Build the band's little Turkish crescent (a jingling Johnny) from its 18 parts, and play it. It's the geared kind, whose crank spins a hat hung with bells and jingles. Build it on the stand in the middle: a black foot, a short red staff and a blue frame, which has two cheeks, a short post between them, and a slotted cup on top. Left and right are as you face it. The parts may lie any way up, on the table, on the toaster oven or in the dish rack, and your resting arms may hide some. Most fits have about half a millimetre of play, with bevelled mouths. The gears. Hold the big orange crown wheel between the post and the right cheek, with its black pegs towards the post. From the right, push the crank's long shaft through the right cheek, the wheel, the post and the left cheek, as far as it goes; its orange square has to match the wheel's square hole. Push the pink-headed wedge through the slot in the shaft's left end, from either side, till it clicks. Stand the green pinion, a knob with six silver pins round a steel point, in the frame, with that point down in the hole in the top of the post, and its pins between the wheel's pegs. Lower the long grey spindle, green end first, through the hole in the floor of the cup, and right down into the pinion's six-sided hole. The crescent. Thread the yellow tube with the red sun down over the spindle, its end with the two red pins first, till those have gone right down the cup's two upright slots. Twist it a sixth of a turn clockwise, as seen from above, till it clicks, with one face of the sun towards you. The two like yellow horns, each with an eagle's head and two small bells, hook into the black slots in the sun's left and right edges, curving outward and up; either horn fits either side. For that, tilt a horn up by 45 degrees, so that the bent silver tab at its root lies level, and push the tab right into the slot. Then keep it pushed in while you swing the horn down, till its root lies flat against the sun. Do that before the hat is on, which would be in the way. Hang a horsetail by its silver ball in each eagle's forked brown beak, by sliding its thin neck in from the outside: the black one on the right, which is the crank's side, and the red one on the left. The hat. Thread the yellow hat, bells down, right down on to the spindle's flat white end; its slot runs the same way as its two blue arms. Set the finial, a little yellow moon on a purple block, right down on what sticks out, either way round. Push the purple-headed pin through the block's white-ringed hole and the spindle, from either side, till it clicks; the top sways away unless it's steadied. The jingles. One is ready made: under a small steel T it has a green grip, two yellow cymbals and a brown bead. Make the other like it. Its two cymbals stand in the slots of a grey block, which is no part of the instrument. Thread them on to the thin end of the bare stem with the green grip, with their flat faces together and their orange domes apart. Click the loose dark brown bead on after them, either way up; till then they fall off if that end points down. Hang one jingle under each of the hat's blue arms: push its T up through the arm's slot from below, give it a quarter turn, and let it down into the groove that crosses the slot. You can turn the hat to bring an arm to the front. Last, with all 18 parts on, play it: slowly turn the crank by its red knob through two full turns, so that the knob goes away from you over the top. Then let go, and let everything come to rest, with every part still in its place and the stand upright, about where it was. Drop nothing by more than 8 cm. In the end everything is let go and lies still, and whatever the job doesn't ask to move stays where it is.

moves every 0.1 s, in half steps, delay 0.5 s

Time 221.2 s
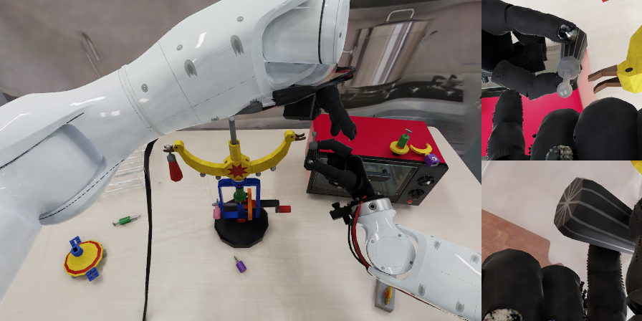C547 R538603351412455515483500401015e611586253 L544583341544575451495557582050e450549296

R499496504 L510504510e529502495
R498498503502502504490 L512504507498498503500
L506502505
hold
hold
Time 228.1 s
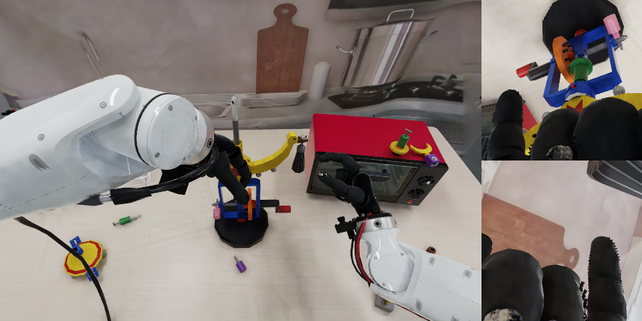C547 R545612348415450519478499402032e609589251 L494600321536582455499548587050e401563275

R497500500498500499500 L441528484502498497500
R497500500 L438528484505498497500
R497500500 L438528482504496498500
L439528480502496497500
L438528479504498498500
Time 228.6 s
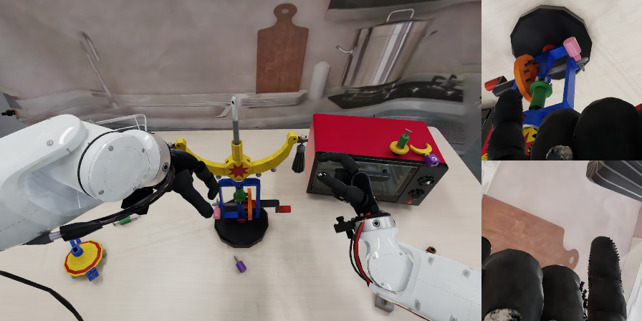C547 R544612349415451519478499402032e609589251 L479608319538583459498545589049e389565260

R498500499 L438526479504496498500
L441526479504496495500
L436528480
R498500499 L438530479502498497500
L435532482502496497500
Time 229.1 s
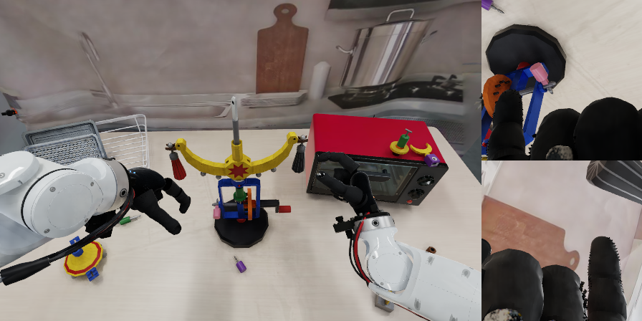C547 R543612349415451520478499402032e609589251 L465614315542583463498542591049e380561245

R500500497 L432536482502496497500
L436532485502496497500
L436534485502496497495
L433536488502496497495
L435536489502494497500
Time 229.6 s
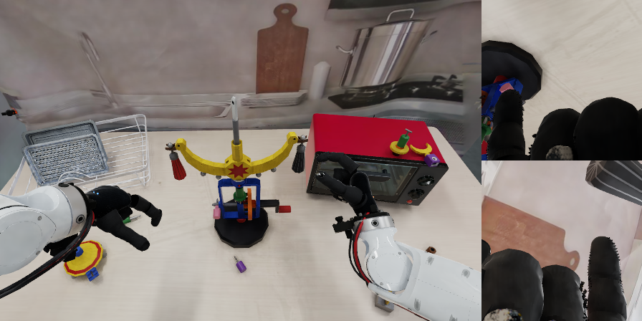C547 R543612349415451520478499402032e609589251 L450620311545583468498538593049e376550230

R500500500 L435536492502494497500
R499500502 L433538491502496497500
L433536491502496497500
R498500503 L433536491502494497500
R498500503 L432538489504494498500
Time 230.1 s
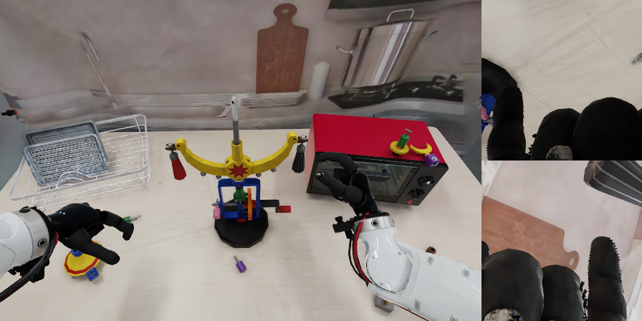C547 R543612348415451520478499402032e609589251 L434628308550582472497534594043e376542222

R498500503 L435536489504496498500
R498500506 L436536488502496497500
R498498506 L436536488502496497500
R496498505 L440534486504496498500
R498498503 L462522490
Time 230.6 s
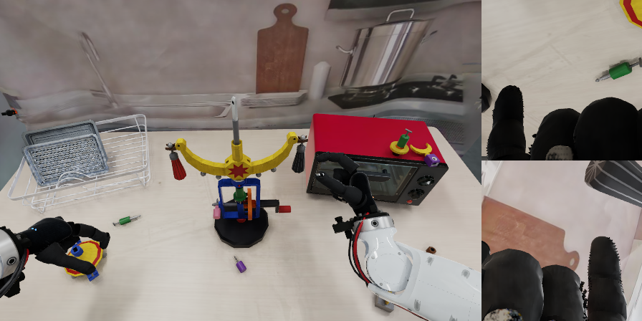C547 R543612348415451520478499402032e609589251 L419636307554581477495530595043e376540221

R499498504501498498500 L469518491501498498500
R499498504 L471514492
R499498504 L469516491
L477514494501498498500
L481512495
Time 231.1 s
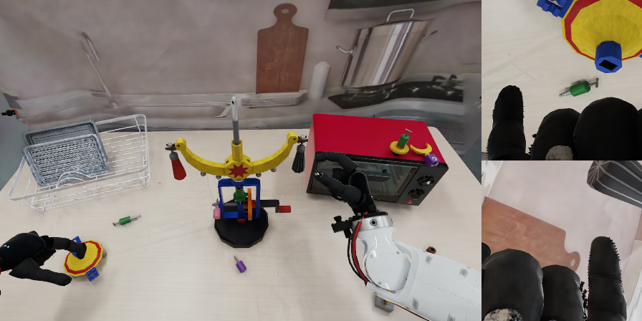C547 R542612349415451520478499402032e609590252 L403644304556581482493526596043e376542222

L483510492
L487508494
L488508496501500498500
L487508494
L487508494
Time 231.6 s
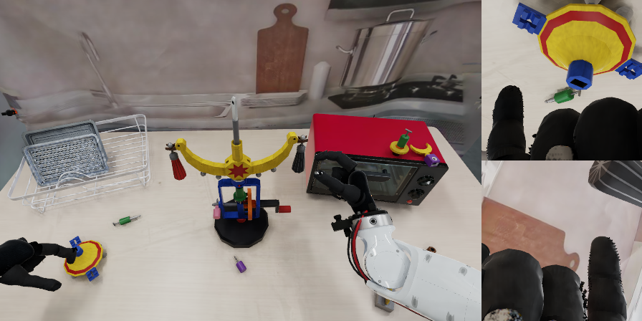C547 R542612350415452519479499402032e609590252 L398647303558580484493525597043e376544223

L492504497
hold
hold
hold
L495504529510504503500
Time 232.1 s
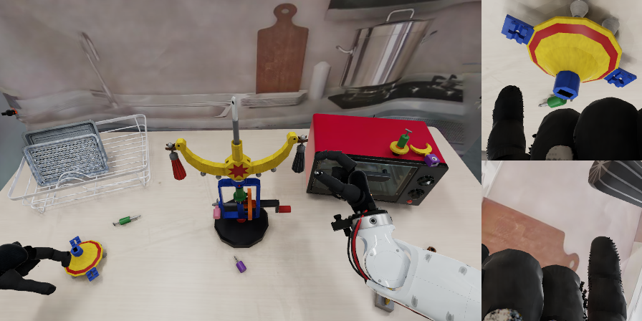C547 R542612350415452519479499402032e609590252 L395649302559580484493524597043e376545223

L490506558521508506500
L491502557519506505500
L488502557518506506500
L487504561519508508500
L489500555516506505500
L492508542512504504500
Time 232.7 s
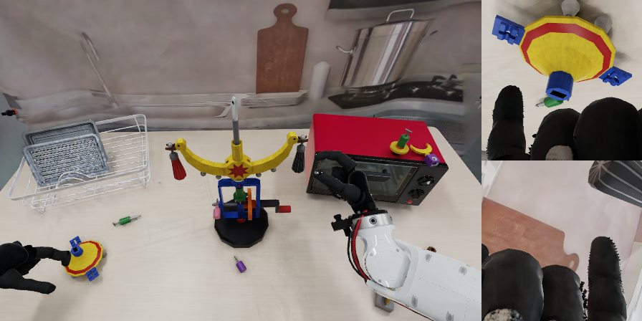C547 R542612350415452519479499402032e609590252 L394650305557581486495520598043e376548225

L497514536512504504500
L500514528509504502500
L499514517
L501514508
L503514502
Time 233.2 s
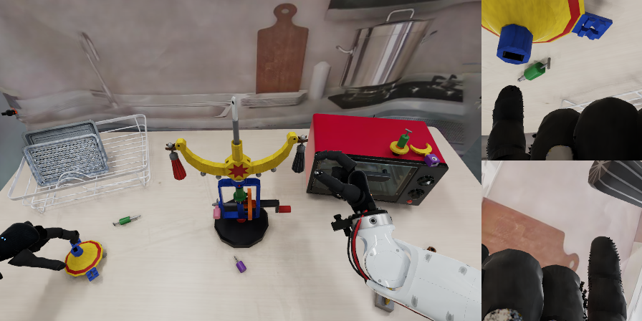C547 R542612350415452519479499402033e609590252 L392652318552585495501505600043e377557230

L503516500
L502512501
L502510501
L502512501
L503514500
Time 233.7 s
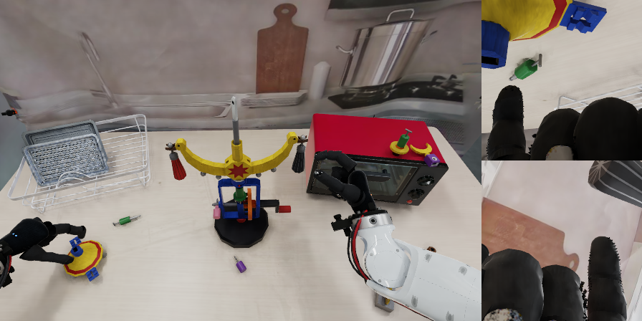C547 R542612350415452519479499402033e609590252 L392656323551586498503501600043e378563234

L501510498502500501460
L498504499502500501460
L498502499499498502485
L498502499499498502485
L498502499499500502485
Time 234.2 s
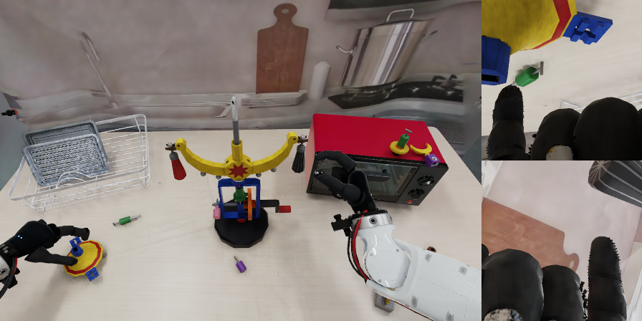C547 R542612350415452519479499402033e609590252 L393659323551586498503501600043e379565235

hold
hold
hold
hold
R496480499498496499500 L500478500
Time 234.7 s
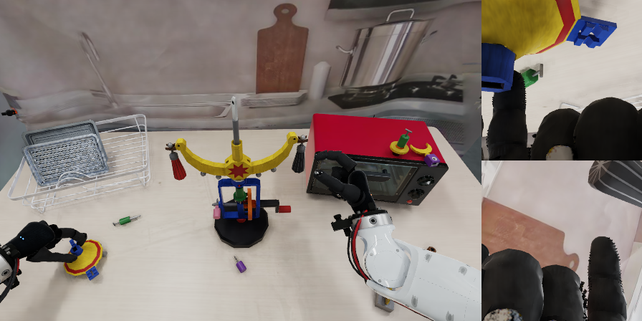C547 R542612350415452519479499402033e609589252 L393659323551586499503500600018e379565235

R494462498495492496500 L501454498
R497454498497494498500 L511430506
R497460495498494499500 L521422512
R497468495497494500500 L524430511
R500470497498496499500 L536434513
R498472496498496499500 L544434515504502498490
R500470497498496499500 L550432517505504497490
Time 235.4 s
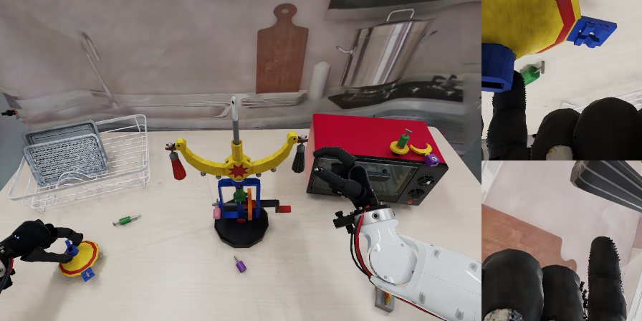C547 R541608349413453517482497402033e611586252 L393655321549587497503502600018e378561233

R497472498498496499505 L549432516504504498490
R497472498498496499505 L548432513
R497474495498496499500 L550430514507502498490
R498474496498496499500 L550432514507502498490
R497474495498494499500 L548432513
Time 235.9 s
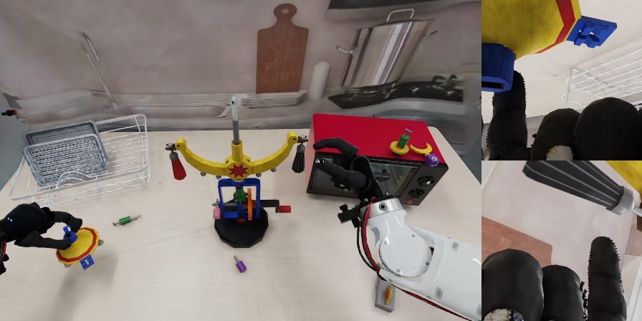C547 R540601348412455514487495401033e615581250 L400639323550587497503502600018e376551227

R497474495498494499500 L547430514504502498490
R497472495497496498500 L547428514505504497490
R494472495497496498500 L547428512505504497490
R492472494498494499500 L547430512
R491472493498494499505 L547430512
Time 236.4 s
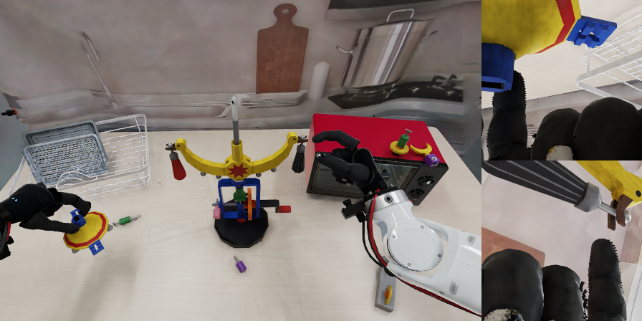C547 R539595346411456510492493401036e617577249 L411625325550587497505501600018e376544223

R492470494498494499505 L548430513504502498490
R491470493497494500500 L547430512504504498490
R491470493497494498500 L550432511504504498490
R489468491497494498500 L550432511506502499490
R489466491498494499500 L552432508506502499490
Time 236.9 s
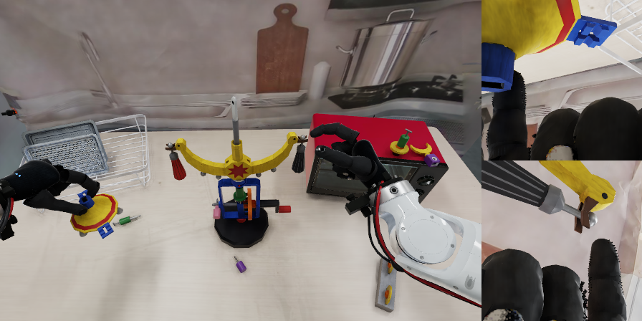C547 R537589345409458507498490401039e620573248 L423608327551586497506500600018e376541220

R486470492498494499500 L554434509
R488470493497494498500 L556434513504504498490
R489470494497494498500 L556434513504504498490
R491472493498494499500 L556434513504504498490
R491474493498494499500 L556436513
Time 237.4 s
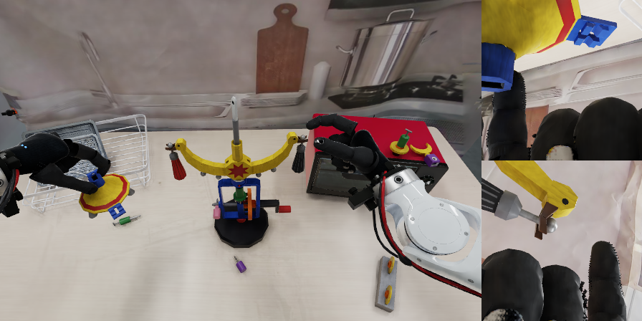C547 R534583343408460503503487401040e621569246 L433595329551586497507500600018e376540220

R491476495 L554436515506504499490
R491476495498496499505 L553436517506502499490
R492478494498494499505 L555436518505502497490
R494478495498494499500 L555436518505504497490
R492478497 L551436520505502497490e516542566
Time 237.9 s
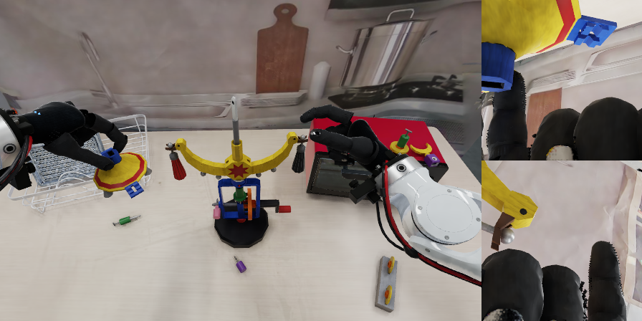C547 R530577340408462498509483402040e623566246 L447580331551586496509500600018e376545227

R492478497498496499500 L549434521505502497490e521540570
R494480495 L554438519504502495490
R494478495498496499500 L552438521505502497490
R492478494498494499500 L554440522505502497490
R494478495500494500500 L552444521
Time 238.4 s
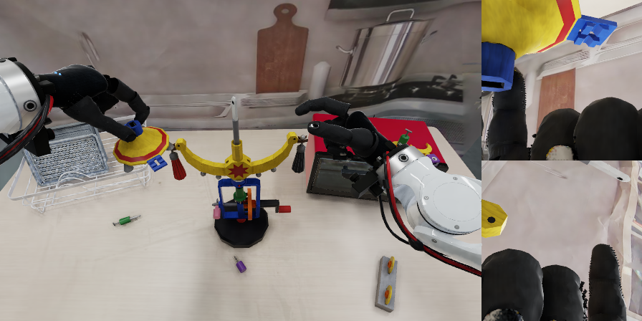C547 R528572339407462495513481403045e623564245 L460567335551586496510498599018e378552240

R492478494498494499500 L557448522
R491476493497494498500 L560450524504502498490
R491472493498494499500 L559454521
R490468490498492499506 L563472524503502500490
R487466487496492499506 L564488525502502501490
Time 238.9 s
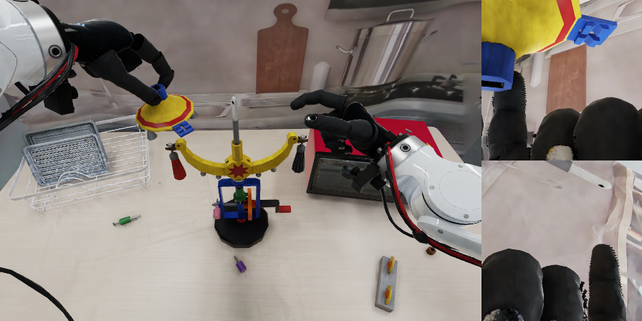C547 R526568338407463491517479404045e623563245 L471555340552585497511497599018e384557256

R489466489497492498500 L561498520498504503490
R493478492 L534494512
R497482495498498499500e500506497 L521506509
R495484493497496500500e500506497 L521516509499500502490
R493484492499496502500 L525522507
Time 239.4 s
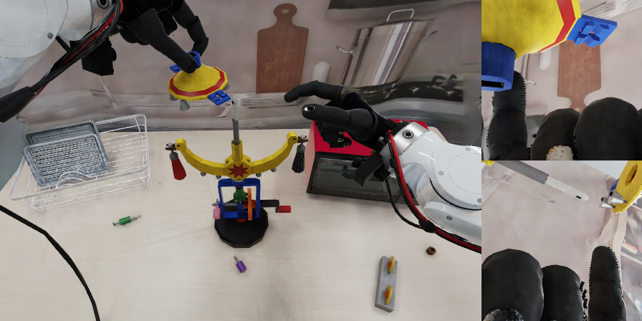C547 R523562335408464486524475406050e624562245 L488547347552585497512496599018e395555273

R497488495498496499500 L519514505500500503490
R497488495 L515508504
R498488496 L515506504
R498490496500498500500 L512506504500500500490
R498490499 L512506504
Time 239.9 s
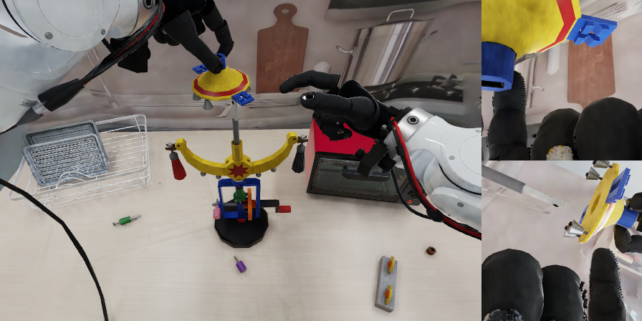C547 R521558333408465483528473408050e624561245 L495550349550586494514499599018e401554279

R500492500498498499500 L512506504499502502490
R498492499 L510504503
R500492500 L506500502
R500496500 L504496501
L504494501
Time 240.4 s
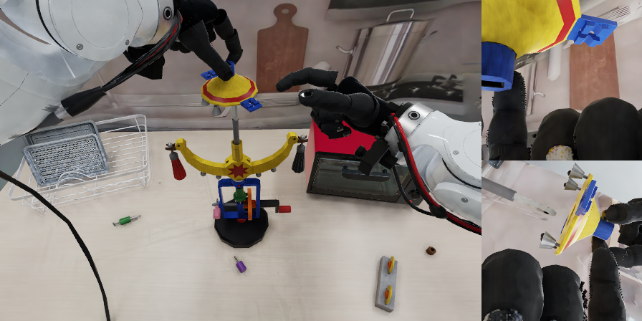C547 R520556332408465480530473409050e624561245 L497553350549587494513499599018e403555280

L503494500
L503494500
L503494500
L503496500
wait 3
L500508500
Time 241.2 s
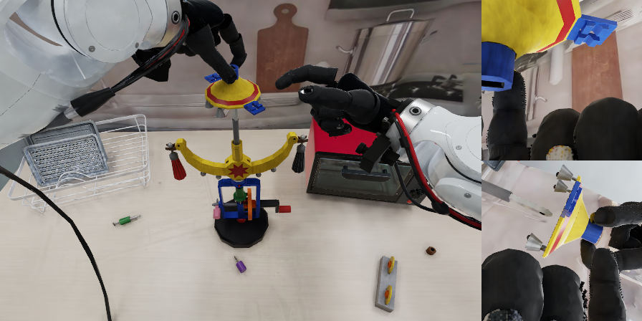C547 R520555332408466480531472409050e624561245 L499554350548588493514500599018e404555281

L500516500
L497522500
L496516502
L496516502
L499518502501500498490
L499520502
L497520500
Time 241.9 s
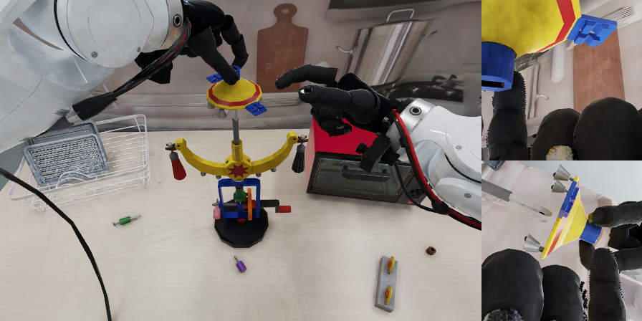C547 R520555332408466480530472409050e624561245 L499555350548587494514499599018e404556281

L497514500
L497510500
L497504500
L497504500
hold
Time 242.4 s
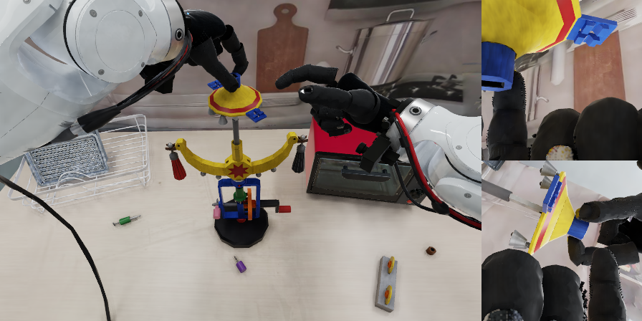C547 R520555332408466480530472409050e624561245 L499559351549587494514498599018e404558280

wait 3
L498502499
hold
L498508499
L498512499
L500516500
L500514500
L500516500
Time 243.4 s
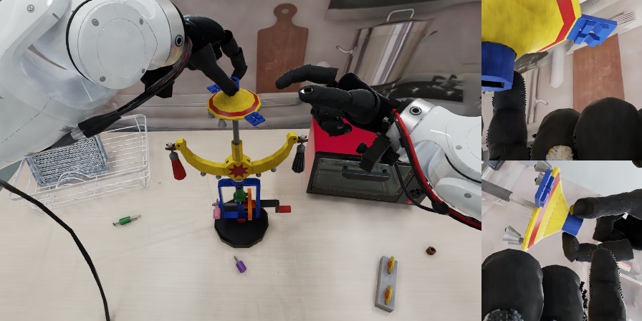C547 R520555332408466480530472409050e624561245 L499560351549587494514499599018e403559279

L500512500
L500506500
hold
hold
hold
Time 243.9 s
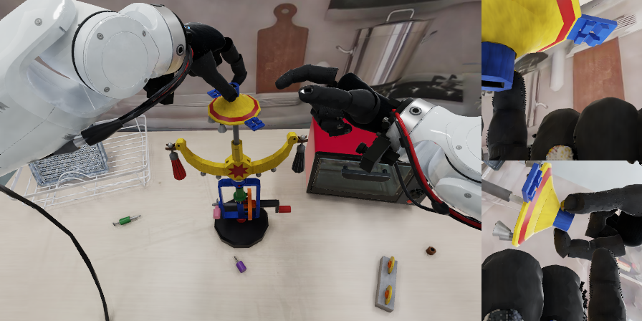C547 R520555332408466480530472409050e624561245 L498563351549587494514499599018e403560279

L500512500
L500522500
L500530497
L501526498
L501518498
L500514500
L500514500
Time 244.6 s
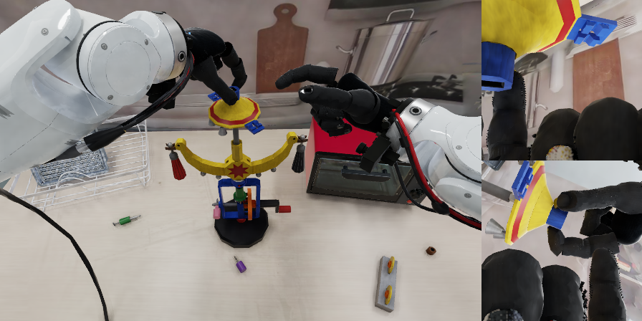C547 R520555332408466480530472409050e624561245 L499566351549587494514499599018e402561278

L500518500
L500512500
L500510500
L500512500
L498512499
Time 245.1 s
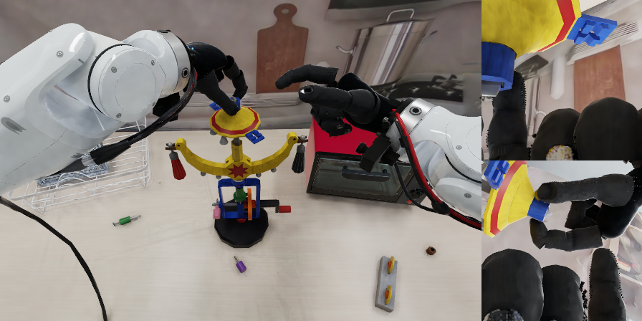C547 R520555332408466480530472409050e624561245 L499571351549587494514499599018e402563277

L498506499
hold
hold
hold
L500500500499516502490
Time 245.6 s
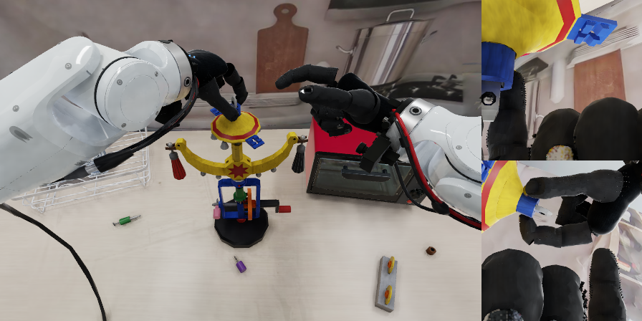C547 R520555332408466480530472409050e624561245 L499574351549587494514499599018e401564276

L501500498499530502490
L493500505500532500490
L493498505500534500490
L493500505500534500490
L496500505500532500490
L498500503500532500490
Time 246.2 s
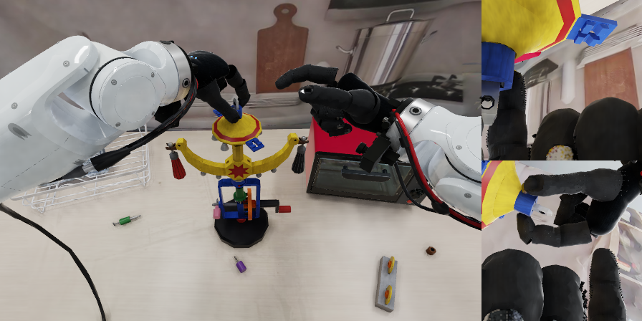C547 R520555332408466480530472409050e624561245 L499574350547587488526499596018e401564276

L498500503500534500490
L496500505498534499490
L498500506498534499490
L498500506499518502523
L498500506499502502523
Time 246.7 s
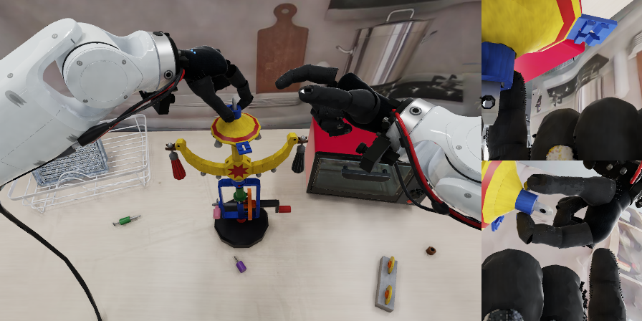C547 R520555332408466480530472409050e624561245 L499574349541588474556498583018e402563277

L499500502500500500516
hold
hold
hold
hold
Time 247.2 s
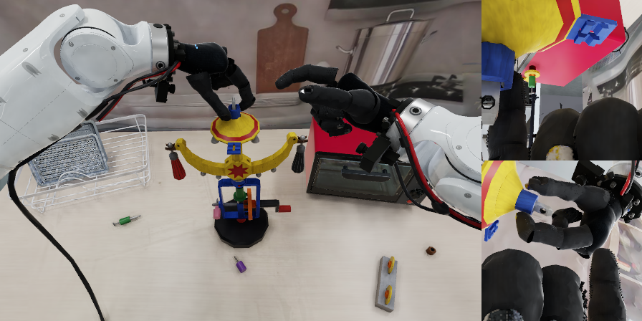C547 R520555332408466480530472409050e624560245 L498574349534587465572499569026e406562281

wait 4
R526512505497502488500 L493474509
R553524514494504472500 L482450519
R567524522495508468500 L476434527
R565520521496508469500 L475434529
R564522520495506468500 L485458519
R565522521495506468500 L493480509
R567522522495506468500 L499496502
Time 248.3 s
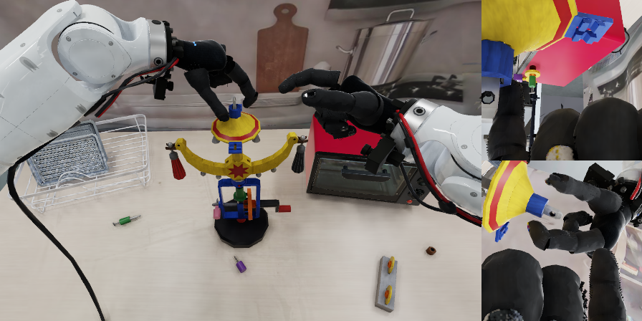C547 R525558333405474482527466410050e625558243 L497570351534587465573499569035e407560282

R566522519495506468500
R565520521494506469500
R565520521494506469500
R565520521496506469496
R562522521496506469500
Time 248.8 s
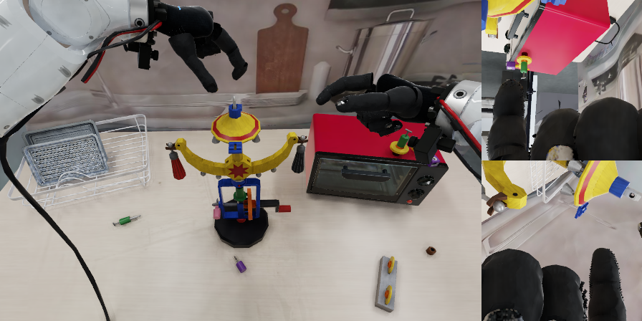C547 R541566337401502487510455411050e626553238 L493561355535587465572499569035e409555284

R561522520494506469500
R561522520494506469500
R561520520495506471500
R559522519494506469500
R559526519494506469500
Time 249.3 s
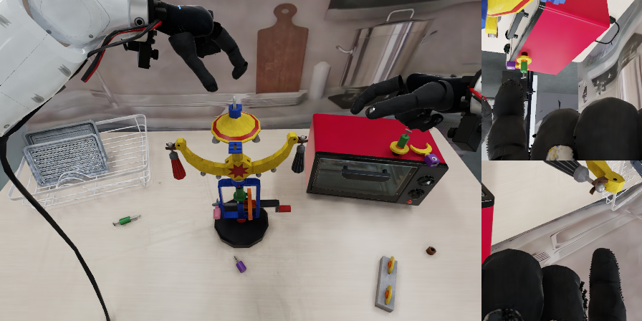C547 R558573342405531492491450414048e626552238 L493561355534587465572499569035e409555284

R559526519492506471500
R562528518492506471500
R559528519494506469500
R559528519492504468495
R558528517492504468495e489514530
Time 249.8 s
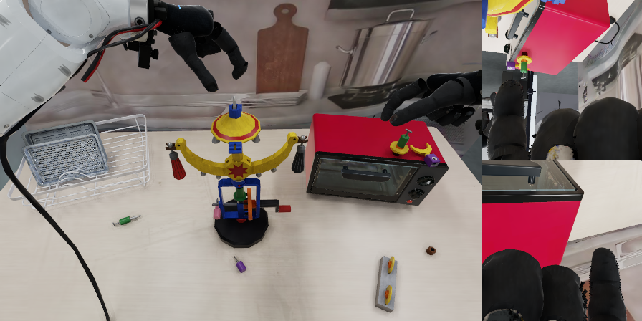C547 R574580347418557494472451418048e625553243 L493561355534587465572499569035e409555284

R559528519494506469500
R556528519492506471500
R558530517491506470500
R558530517492504471500
R534518509495502483500
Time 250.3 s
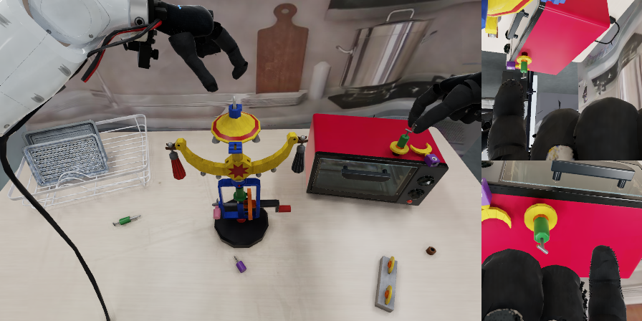C547 R591587351438579493454457423043e624554248 L493561355534587465572499569035e409555284

R529516508495502483500
R537518511496504479500
R534520509494504482500
R519512505496502489500
R516508505499500492500
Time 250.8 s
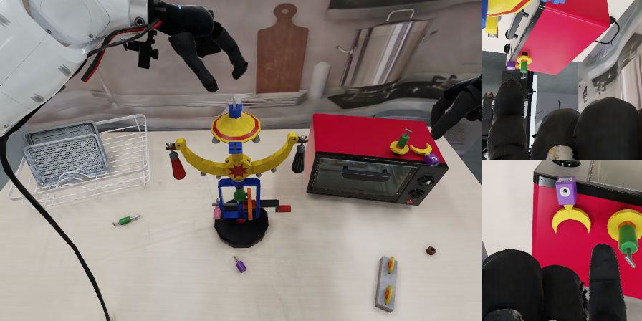C547 R604594355458590491441465427043e621556254 L493561355534587465572499569035e409555284

R518510506497502490500
R518510506497502490500
R513508506496500492500
R515506504498500493500
R510506503498502493500
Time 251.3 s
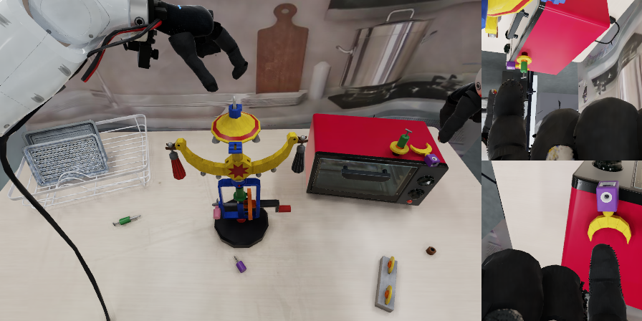C547 R612597357471595489435472429043e620557257 L493561355534587465572499569035e409555284

R510506503498502493500
R509506505499500494500
R509504502
R504504501
hold
